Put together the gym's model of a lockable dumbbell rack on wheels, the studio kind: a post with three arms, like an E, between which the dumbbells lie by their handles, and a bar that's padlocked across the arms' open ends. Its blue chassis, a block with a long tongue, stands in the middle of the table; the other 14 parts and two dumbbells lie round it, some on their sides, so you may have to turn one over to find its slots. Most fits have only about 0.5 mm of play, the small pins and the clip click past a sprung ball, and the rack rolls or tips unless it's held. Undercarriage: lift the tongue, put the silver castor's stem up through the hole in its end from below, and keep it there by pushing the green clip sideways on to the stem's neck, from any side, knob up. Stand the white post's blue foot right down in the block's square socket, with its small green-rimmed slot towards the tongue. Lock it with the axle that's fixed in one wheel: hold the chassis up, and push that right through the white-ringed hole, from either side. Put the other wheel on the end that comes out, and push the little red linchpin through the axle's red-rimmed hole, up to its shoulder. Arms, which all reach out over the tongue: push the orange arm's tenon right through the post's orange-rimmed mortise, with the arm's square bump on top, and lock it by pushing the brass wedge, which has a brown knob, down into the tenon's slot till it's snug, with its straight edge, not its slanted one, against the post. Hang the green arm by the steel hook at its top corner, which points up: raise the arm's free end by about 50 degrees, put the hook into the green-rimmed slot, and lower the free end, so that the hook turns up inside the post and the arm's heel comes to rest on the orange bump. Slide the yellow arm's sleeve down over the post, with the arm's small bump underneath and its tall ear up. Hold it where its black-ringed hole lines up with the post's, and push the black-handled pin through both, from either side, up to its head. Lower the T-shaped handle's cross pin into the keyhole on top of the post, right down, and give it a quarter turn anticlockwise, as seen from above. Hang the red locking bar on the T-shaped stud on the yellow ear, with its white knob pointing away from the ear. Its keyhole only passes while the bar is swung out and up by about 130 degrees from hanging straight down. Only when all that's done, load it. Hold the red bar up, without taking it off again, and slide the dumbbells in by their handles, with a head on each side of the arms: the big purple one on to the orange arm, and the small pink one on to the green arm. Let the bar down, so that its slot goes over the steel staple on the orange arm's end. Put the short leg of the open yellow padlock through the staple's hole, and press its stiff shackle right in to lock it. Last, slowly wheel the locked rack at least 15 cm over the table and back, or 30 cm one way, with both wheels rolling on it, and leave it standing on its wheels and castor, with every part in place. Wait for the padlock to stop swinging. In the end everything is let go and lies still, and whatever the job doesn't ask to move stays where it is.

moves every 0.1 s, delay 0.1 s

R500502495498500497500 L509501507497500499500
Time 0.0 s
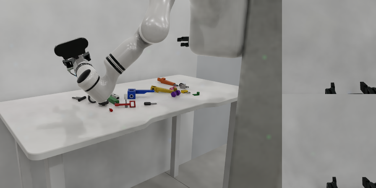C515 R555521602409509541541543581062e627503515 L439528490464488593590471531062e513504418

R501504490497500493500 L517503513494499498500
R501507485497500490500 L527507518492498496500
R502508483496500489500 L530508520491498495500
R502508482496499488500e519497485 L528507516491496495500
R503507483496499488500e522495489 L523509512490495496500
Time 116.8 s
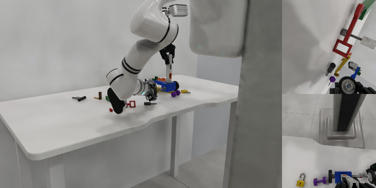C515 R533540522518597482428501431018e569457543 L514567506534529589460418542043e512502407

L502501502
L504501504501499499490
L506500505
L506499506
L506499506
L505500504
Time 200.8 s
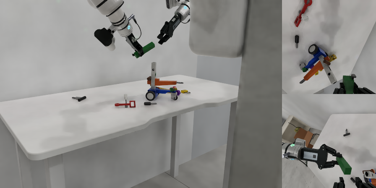C515 R522516527439568460520563575030e618428562 L502528520536561571442455568021e480484410

L510494505507505502490
Re504507501 L510495505507505503490
Re504508501 L509495505506504502490
L509495504505504502490
L506496503504503501490
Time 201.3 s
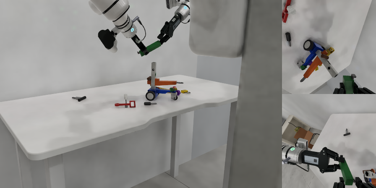C515 R522516527439568459520563575030e619430562 L507527522540555574452444568021e483487409

L506496503504503501490
L506496504505503502490
L507496504505503502490
L505497503503501500490
L502497502
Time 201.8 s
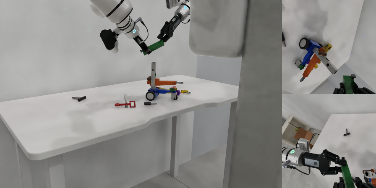C515 R522516527439568460520563575030e619430562 L510526523542551575458438566021e485488409

L500498502
L500498502
L500498502
L500498502
L500498501
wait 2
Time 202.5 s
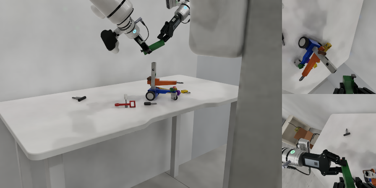C515 R522516527439568460520563575030e619430562 L510525523542550575457438566021e485489409

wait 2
R496506497499500500500
R493511495
R493512496
R495507499499500500500
R495505499e498510501
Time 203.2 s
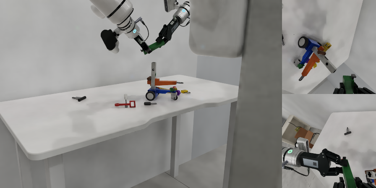C515 R520519525440568458520564574030e616434563 L510525523542550575457438565021e485489409

R495505499
R496506497
R495505499
R496505499
R496504500
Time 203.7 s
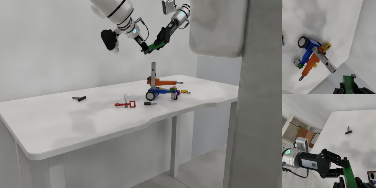C515 R518521523440567457520564574030e615437563 L510525523542550575457438565021e485489409

R496504500
R497502501
hold
R499501502501500500470
R499501502501500500470
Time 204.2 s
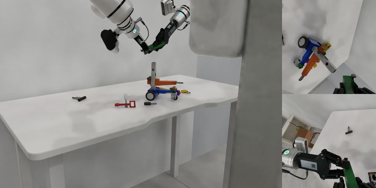C515 R517523522440567458520564574019e613438563 L510525523542550575457438565021e485489409

R499500502501500500482
R500500501500500500483e503503500
R500500501500500500483e503504500
R500500501500500501483
hold
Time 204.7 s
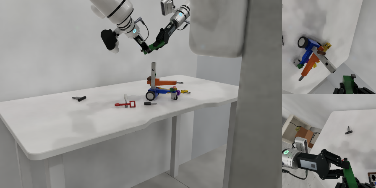C515 R517523523440567458520564574018e614438563 L510525523542550576457438565021e485489409

hold
hold
hold
L500500500500500500514
L500500500500500500514
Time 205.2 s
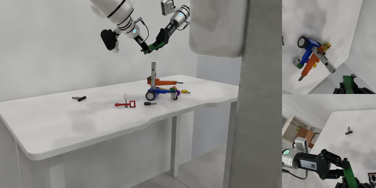C515 R517523523439567458519564574018e614439564 L510525523542550576457438565021e485489409

L500500500500500500512
hold
hold
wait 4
L499499498
L498498496
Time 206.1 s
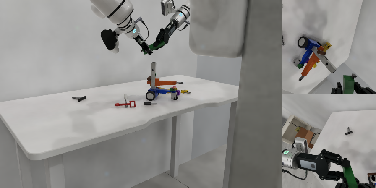C515 R517523523439567458519564574018e614439564 L510525523542550576457438565033e485488408

L494494490
L491492485
L492495480499498498500
L495500477498496495500
L501509474498492491500
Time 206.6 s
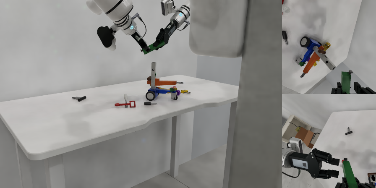C515 R517523523439567458519564574018e614439564 L507522516542549576453440564033e489487401

L505516474498489487500
L509520474498488485500
L509519475498488485500
L508517487498489484500
L506516500498489484500
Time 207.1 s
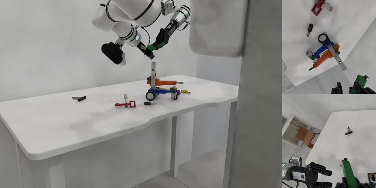C515 R517523523439567458519564574018e614439564 L511530505538542583429456555033e503491391

L506513516499489484500
L505513525499489483500
L505512530500490484500
L505510528500492486500
L505505519500495491500
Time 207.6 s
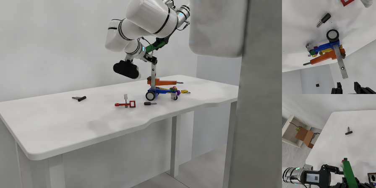C515 R517523523439567458519564574018e614439564 L513537515532533589411480540033e511498396

L504504516500496492500
L503506515500496492500
L503504514501497493500
L503503512501497494500
L502502510500497495500
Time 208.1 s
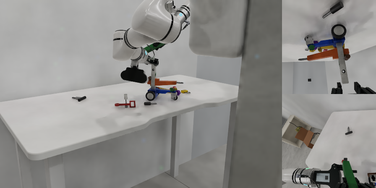C515 R517523523439567458519564574018e614439564 L514540522530529591406492534033e513501402

L502502508500498496500e495500503
L502503507500499496500e493499503
L500504506500499496500
L501503507500498497500
L502501506
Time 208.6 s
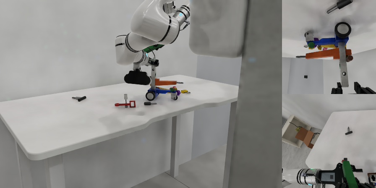C515 R517523523439567458519564574018e614439564 L514541526529527592405498531033e513502405

L502501502
Le495498499
Le495498499
hold
hold
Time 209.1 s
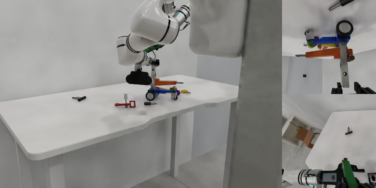C515 R517523523439567458519564574018e614439564 L515541527529527592405499530033e512502405

hold
hold
hold
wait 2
L501502507
L503503512500499499500
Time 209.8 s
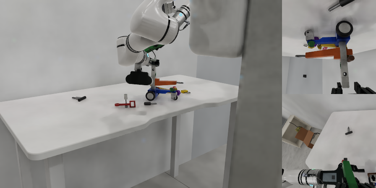C515 R517523523439567458519564574018e614439564 L514542527528527592405499530033e512502406

L504502514
L504502511
L503501509
L503501508e492499505
L503501508e490498504
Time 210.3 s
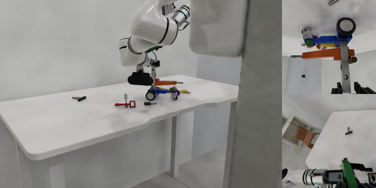C515 R517523523439567458519564574018e614439564 L516543533528526592404500529033e512503410

L500501505
L500501504
L502501505
L502500504
L502500502
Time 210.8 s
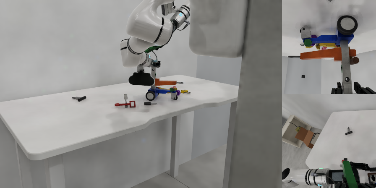C515 R517523523439567458519564574018e614439564 L517543535528526592404500529033e510503411

L501500500501500500466
L501499500501500500466
L500499500500500499479e495498499
L500500500500500499482e494498499
L499500500500500500482
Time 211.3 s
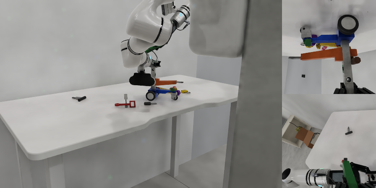C515 R517523523439567458519564574018e614439564 L517544535528526592404500529018e510503411

L500500500500500500482
hold
hold
hold
hold
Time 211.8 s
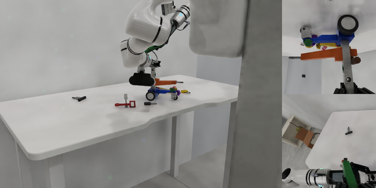C515 R517523523439567458519564574018e614438563 L517544535528526592404500529018e509502411

hold
R509503506503500498490
R518506513505500496490
R525509519508500495490
R528510521508499494490
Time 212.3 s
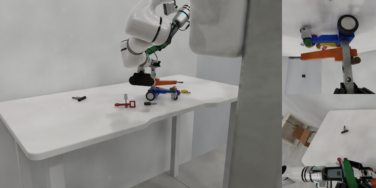C515 R522524526442571461522560577018e616436563 L517544535528526592404500529018e509502411

R529510521509499493490
R518506513506500496490
R518505513505499497490e511497498
R524508518507499495490e514497498
R530510522508499494490
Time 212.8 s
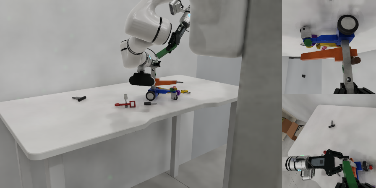C515 R535529537450582471527547584018e620429562 L517544535528526592404500529018e509502411

R518505512505499496490
R519506513505499496490
R524508517507498495490
R530510522508499493490e512497497
R519506512505499496490e511503499
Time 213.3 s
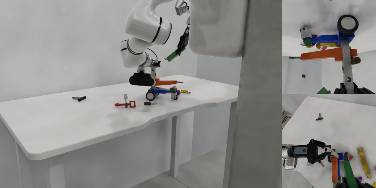C515 R546532544457588479529536589018e623425560 L517544535528526592404500529018e509502411

R509509503507498495490
R506514497510499491490
R492513486511495492490
R479511476509494494490e452503502
R476511472508493495490e452513501
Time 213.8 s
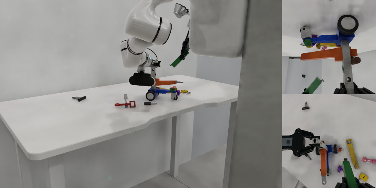C515 R549538544469595492535520592018e613422560 L517544535528526592404500529018e509502411

R478511473508494494490
R481510476507495494490
R482508481506496496490e467522496
R486507486504497497490e478524498
R490506488503499497490
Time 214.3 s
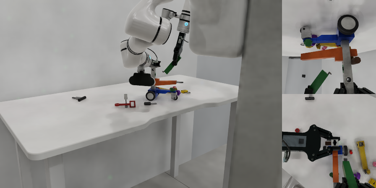C515 R539543532478598501531506595018e592429558 L517544535528526592404500529018e509502411

R493505490502500497490
R492503492502498498490e490517498
R494503494e495520500
R496504493501500499490
R496503494502500499490
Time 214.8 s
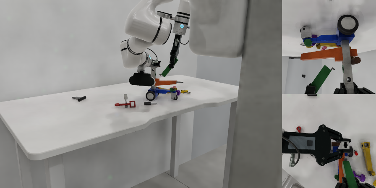C515 R536546528483598504530501595018e585437557 L517544535528526592404500529018e509502411

R494502494502499499490e491513496
R494502496e494515498
R497502497
hold
hold
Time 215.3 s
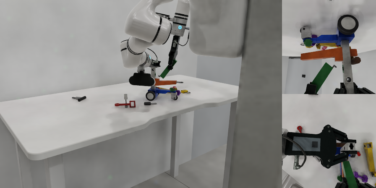C515 R534546526484598506530499595018e583441556 L517544535528526592404500529018e509502411

hold
R497500502
R495499504501500501490
R495499503
R495498502
R494498501e501507501
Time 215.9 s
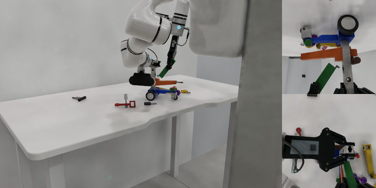C515 R533546528483598507530498595018e582441556 L517544535528526592404500529018e509502411

R496499500e502507501
hold
hold
hold
R499500500
R498499500
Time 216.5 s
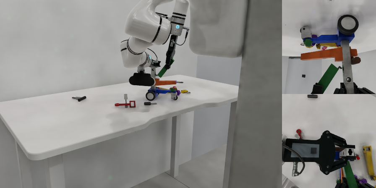C515 R532546528483598507530499595018e583443556 L517544535528526592404500529018e509502411

R497499500
R497499500
R497499501
R497498501
R496498501
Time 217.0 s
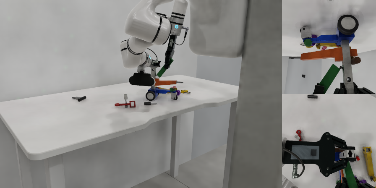C515 R531546528483598507530499595018e582443555 L517544535528526592404500529018e509502411

R495498501
R497499501
hold
hold
hold
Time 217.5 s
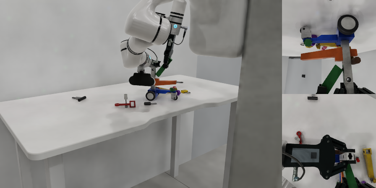C515 R529545528483598507530499595018e582445555 L517544535528526592404500529018e509502411

Re504513502
Re508528503
Re510535501
Re510537499
Re510541496
Re511545492
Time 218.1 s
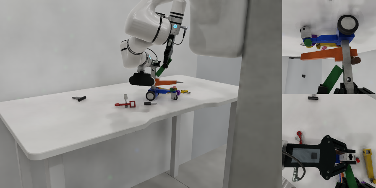C515 R529545528483598507529498596018e585456555 L517544535528526592404500529018e509502411

Re510547489
Re509547485
Re508546481
Re506545477
R502499500e504544473
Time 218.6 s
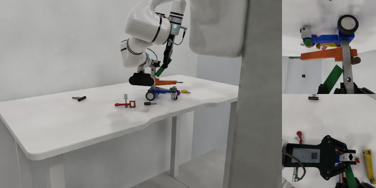C515 R529545528483598508528498596018e588470551 L517544535528526592404500529018e509502411

R502500500e503542470
R503500500e501539467
R504500500e499537464
R505501500e497534461
R505501500e496531459
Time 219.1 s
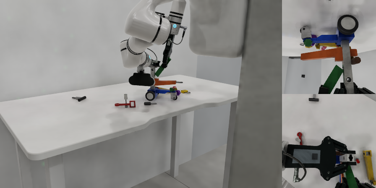C515 R528545528482598508528498596018e588485540 L516544535528526592404500529018e509502411

R506502500e496523465
R507503499499502498490
R508503499
R508502500
R508502500
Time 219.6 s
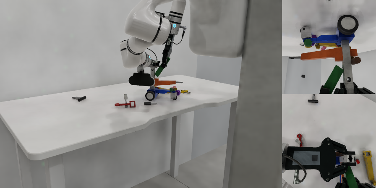C515 R528544528481598508530498595018e587491532 L516544535528526592404499529018e509502411

R507503500
R506503500
R505502500
R505502500
R504502500 L498499501
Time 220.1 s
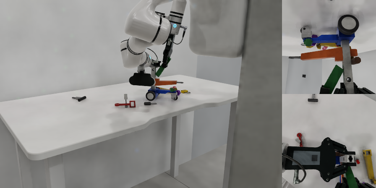C515 R528544528482598507530498595018e587492530 L517544535529526592405500530018e509502411

R503502501 L498499501
R503501501 L498500501
R503501500 L498500501
R503501500 L498499500
R502501500 L497499500
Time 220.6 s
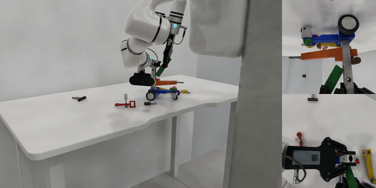C515 R529545528482598507530498595018e588493529 L517544535529526592405500530018e509502411

R502501500 L497500500
L498500500
R502502500501500503490 L498499501
R502504500502500507490 L498500501
R502505500503500510490
R503505500503500510490e533505512
R503504500503500510490e534500517
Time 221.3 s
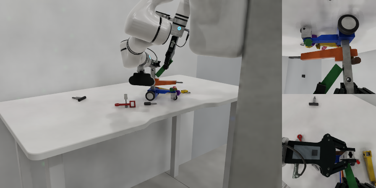C515 R530546528471595510531499595018e597497528 L517544535528526592404500529018e509502411

R503504501503498509490
R502505501503499510490
R502505501503500511490
R502505500504500511490e537497506 L502500499
R502505500504500510490e536494507 L502500499
